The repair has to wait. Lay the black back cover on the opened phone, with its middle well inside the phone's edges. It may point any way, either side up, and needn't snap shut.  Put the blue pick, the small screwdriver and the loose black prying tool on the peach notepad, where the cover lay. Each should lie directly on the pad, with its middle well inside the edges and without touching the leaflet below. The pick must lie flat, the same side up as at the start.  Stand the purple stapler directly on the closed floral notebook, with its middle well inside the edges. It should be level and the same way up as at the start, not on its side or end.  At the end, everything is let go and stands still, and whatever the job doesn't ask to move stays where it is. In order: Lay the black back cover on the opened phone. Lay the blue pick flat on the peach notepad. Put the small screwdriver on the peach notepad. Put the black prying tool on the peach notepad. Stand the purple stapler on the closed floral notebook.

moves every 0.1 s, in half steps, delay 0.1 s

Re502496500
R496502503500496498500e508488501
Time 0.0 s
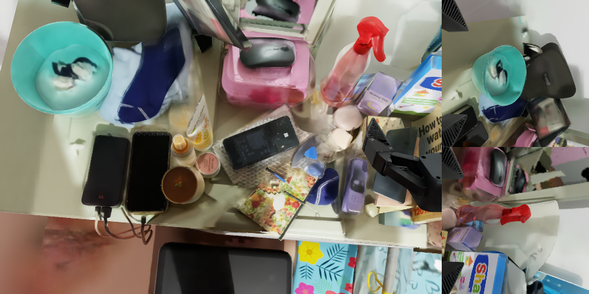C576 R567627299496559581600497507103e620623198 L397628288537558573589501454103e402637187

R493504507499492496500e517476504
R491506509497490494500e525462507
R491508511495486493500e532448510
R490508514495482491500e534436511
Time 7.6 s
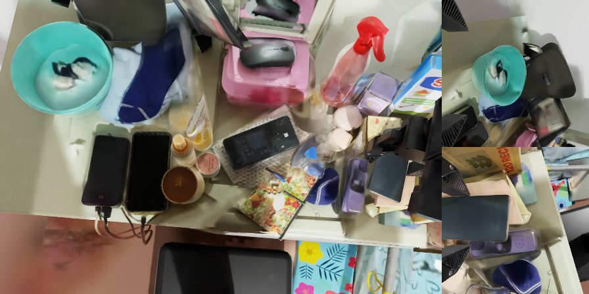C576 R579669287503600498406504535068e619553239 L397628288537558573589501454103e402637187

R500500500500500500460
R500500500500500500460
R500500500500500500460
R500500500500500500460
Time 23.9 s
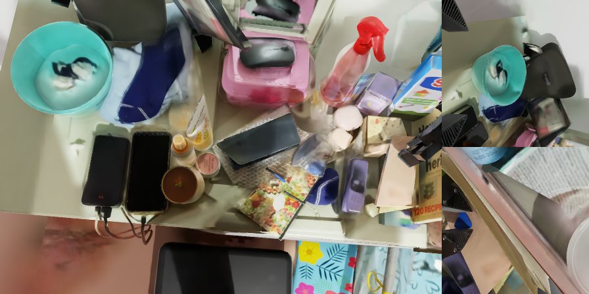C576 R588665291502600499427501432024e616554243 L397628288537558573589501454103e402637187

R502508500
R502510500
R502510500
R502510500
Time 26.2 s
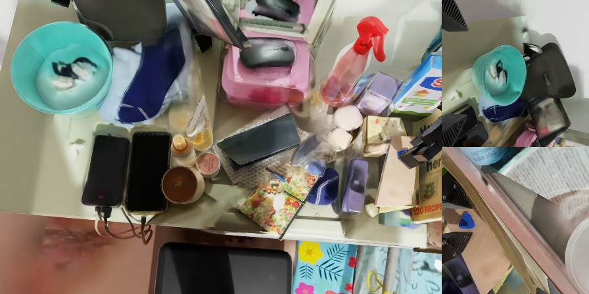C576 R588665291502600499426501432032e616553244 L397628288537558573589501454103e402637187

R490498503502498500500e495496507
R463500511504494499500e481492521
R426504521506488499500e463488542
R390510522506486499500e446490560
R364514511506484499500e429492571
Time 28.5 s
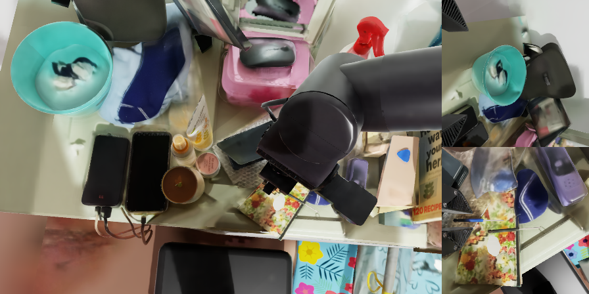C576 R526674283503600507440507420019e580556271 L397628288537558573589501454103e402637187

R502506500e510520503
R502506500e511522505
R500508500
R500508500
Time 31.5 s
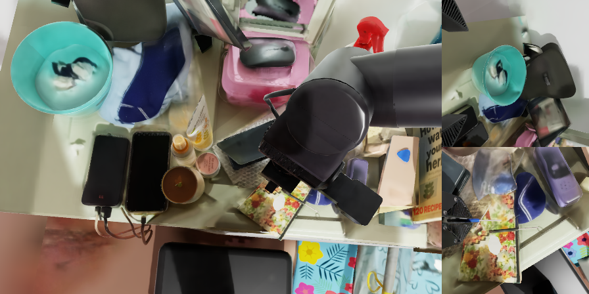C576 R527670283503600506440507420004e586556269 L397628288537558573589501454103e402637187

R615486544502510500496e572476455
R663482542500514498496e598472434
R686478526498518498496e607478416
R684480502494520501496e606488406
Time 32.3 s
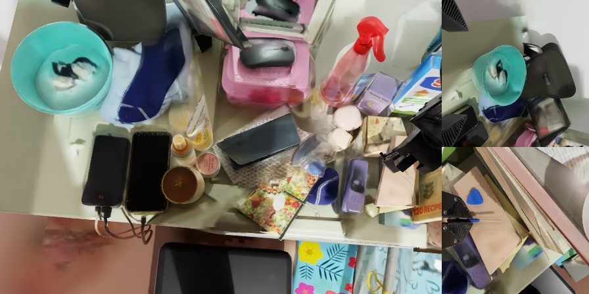C576 R580666287503600500427502432004e614553245 L397628288537558573589501454103e402637187

R506498497
hold
hold
hold
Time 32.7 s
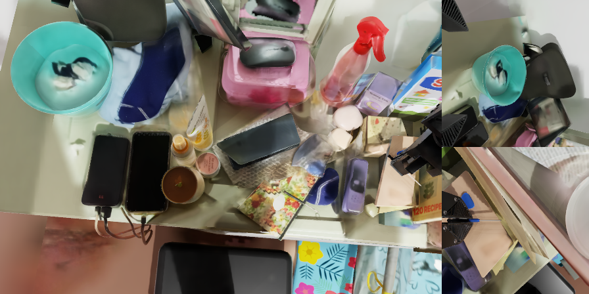C576 R582665286503600500425502433004e616553243 L397628288537558573589501454103e402637187

R500502500
R500504500
R500508500
R500506500
R502506500
R502508500
R502510500
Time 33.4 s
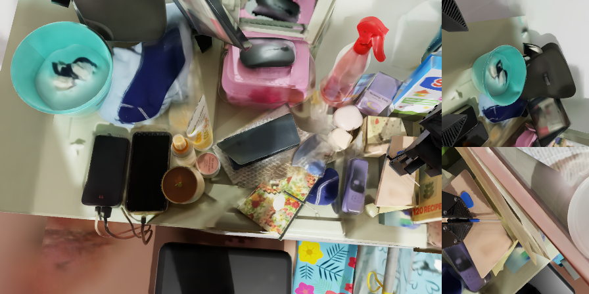C576 R582667286503600500426502433004e616554244 L397628288537558573589501454103e402637187

R502508500
R502504500
hold
hold
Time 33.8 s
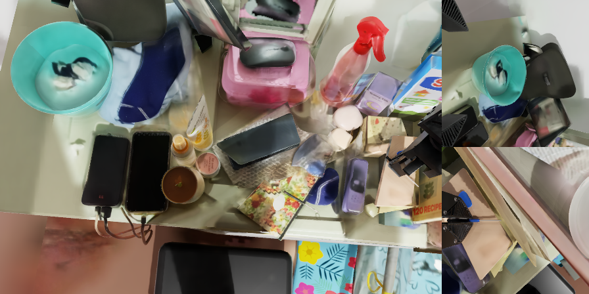C576 R582668286503600500426502433004e616554244 L397628288537558573589501454103e402637187

hold
R500502502500500500514
R500502502500500500514
R500500500500500500512
R498500500500500502505
hold
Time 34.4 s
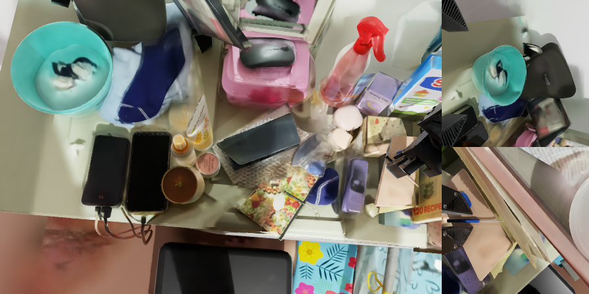C576 R583668286503600500425502433017e616554244 L397628288537558573589501454103e402637187

hold
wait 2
R500488500
R500476500
R500476502
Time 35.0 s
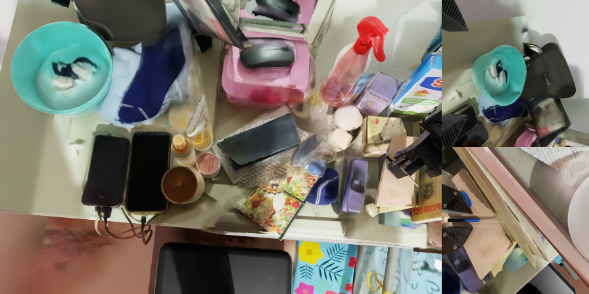C576 R583667286502600500426501433017e616554243 L397628288537558573589501454103e402637187

R500488502
R500496500
hold
hold
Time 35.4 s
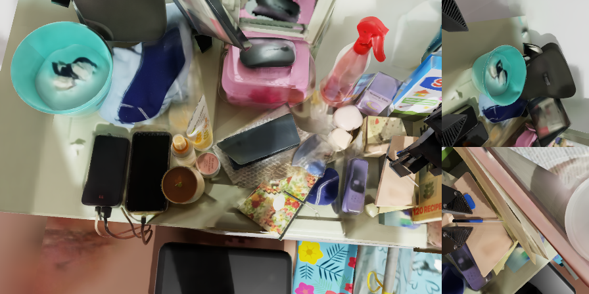C576 R583665286502600500426501433017e615553244 L397628288537558573589501454103e402637187

R486500500500496498500e491496509
R448502503502488498500e474490530
R399510502506480499500e451484553
R361516487508474499500e431484568
R345522463506472497500e414490577
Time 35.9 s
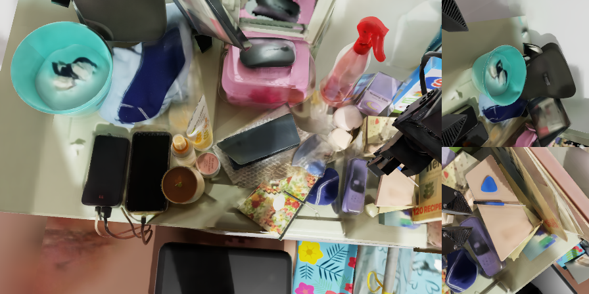C576 R564666286502600505433505426017e607551251 L397628288537558573589501454103e402637187

R346526441502472498500e406498578
R369526428500476498500e409504567
R401522429497482496500e424508551
R442514450497488496500e450508531
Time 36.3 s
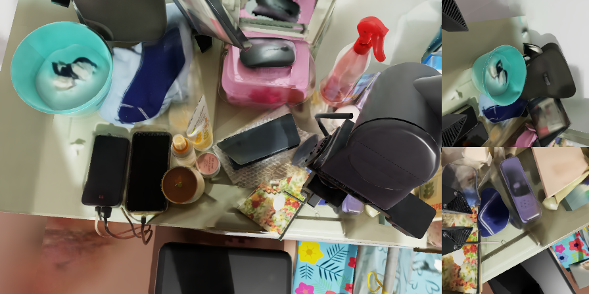C576 R538670274504600506445507417017e592550263 L397628288537558573589501454103e402637187

R477506477e480504513
R495502495
hold
hold
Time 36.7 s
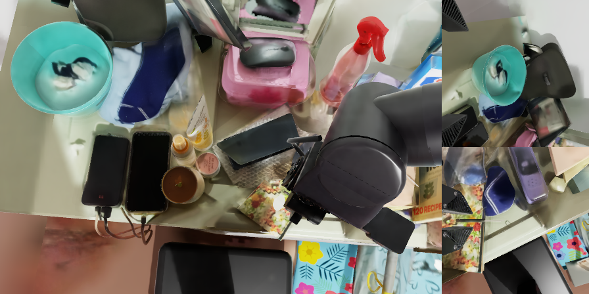C576 R535671271504600506448507415017e587551266 L397628288537558573589501454103e402637187

hold
R500506500
R500510500
R500512502
R502512502
R502512502
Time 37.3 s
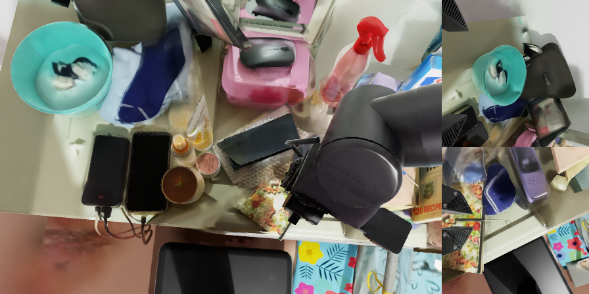C576 R535672271504600506448507415017e587552267 L397628288537558573589501454103e402637187

R502510500
R502508502
R502508502
R502510502
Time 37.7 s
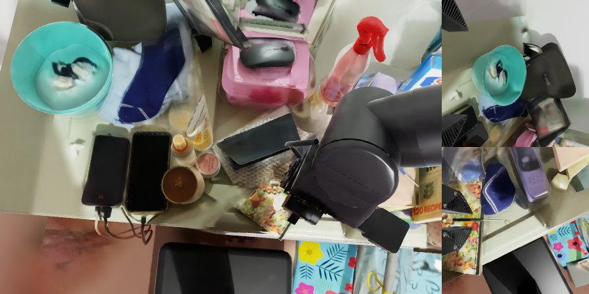C576 R535674271504600506448507415017e587553268 L397628288537558573589501454103e402637187

R502510500
R502508502
R502508502
R502508502
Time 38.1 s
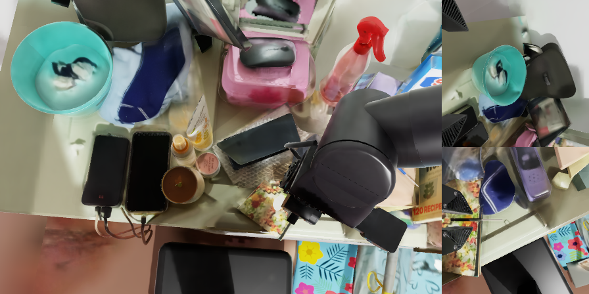C576 R535675271504600506448507415017e587554268 L397628288537558573589501454103e402637187

R502510500
R502510502
R502508502
R502506502
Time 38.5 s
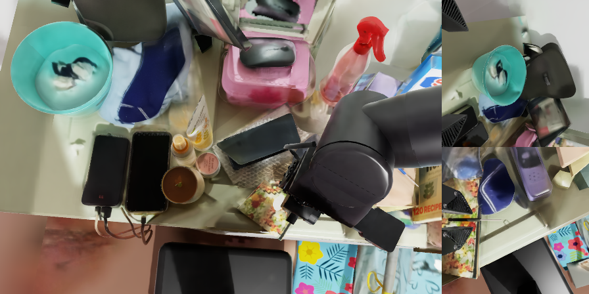C576 R535677271504600506448507415017e587555269 L397628288537558573589501454103e402637187

hold
hold
hold
hold
R500500500500502500482
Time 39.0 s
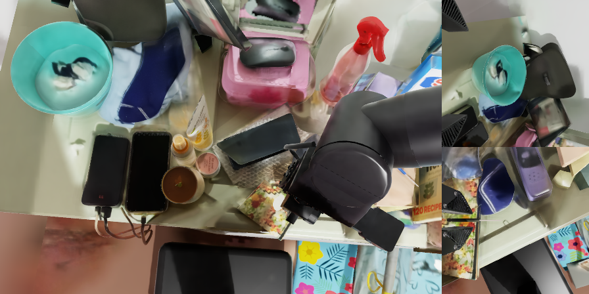C576 R535677271504600506448507415017e587556269 L397628288537558573589501454103e402637187

R500500500500502500482
R500500498500500500489
R502500500
R502498498
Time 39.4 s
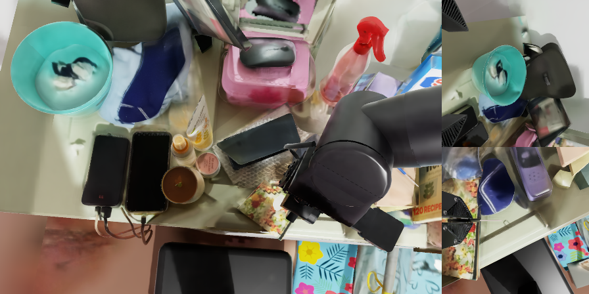C576 R535677272504600506447507415005e587555269 L397628288537558573589501454103e402637187

hold
R500488500
R500476502
R500468502
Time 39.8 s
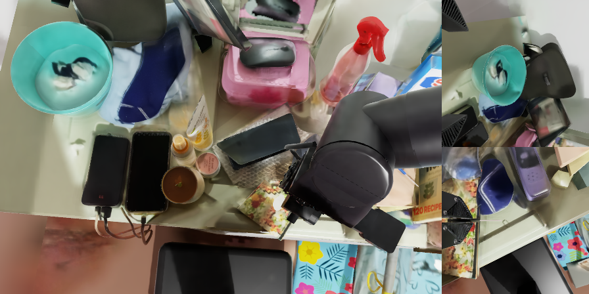C576 R535675271504600506447507415005e587554268 L397628288537558573589501454103e402637187

R498466500
R498472500
R498484502
R498494500
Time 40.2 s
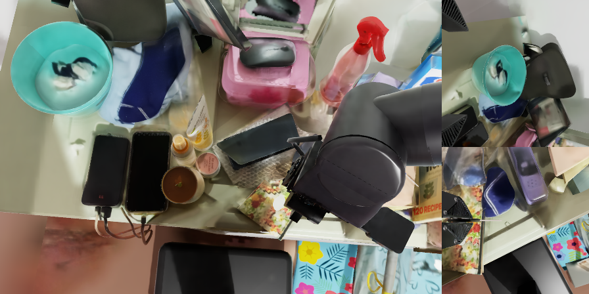C576 R535670272504600506447508415005e588551266 L397628288537558573589501454103e402637187

hold
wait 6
R520496511500504500496e519496489
R574488536500512500496e555488464
R639480557500524500496e595482428
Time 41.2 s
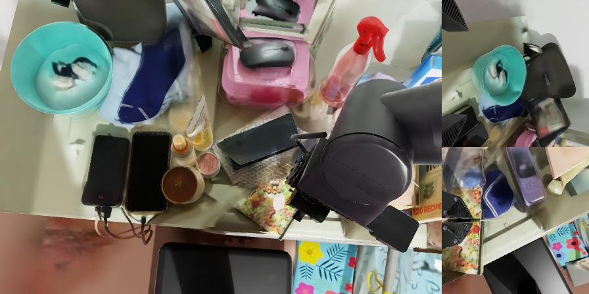C576 R538670273504600505446507416005e591550263 L397628288537558573589501454103e402637187

R683474549498532500496e617486401
R687478522496536503496e616500389
R653486495494534503496e593512400
R595494487494522503496e557516433
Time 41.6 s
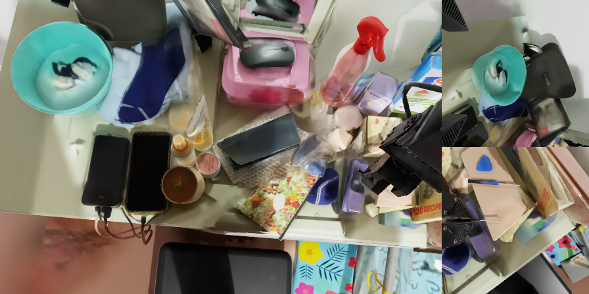C576 R575665278503600501429503430005e611549246 L397628288537558573589501454103e402637187

R538498495498510502496e524508470
R510500501
hold
hold
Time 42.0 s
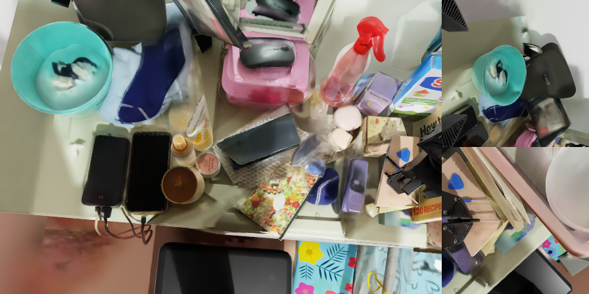C576 R580665278502600499426501433005e617550240 L397628288537558573589501454103e402637187

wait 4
R500502500
R500506500
R500508500
R500506498
R502506500
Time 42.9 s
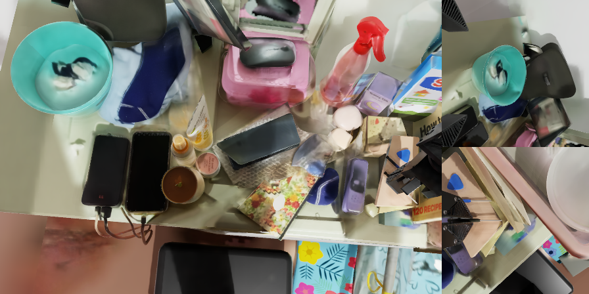C576 R580666278502600500426502433005e617551240 L397628288537558573589501454103e402637187

R502508500
R500510498
R500508498
R502506498
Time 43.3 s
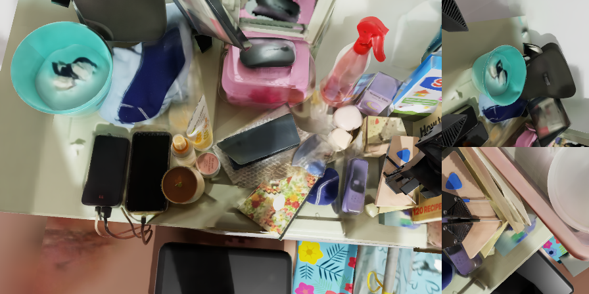C576 R580667278502600500426502433005e617551240 L397628288537558573589501454103e402637187

hold
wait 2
R500500498500500500530
R500500500500500500530
R498500498498500500524
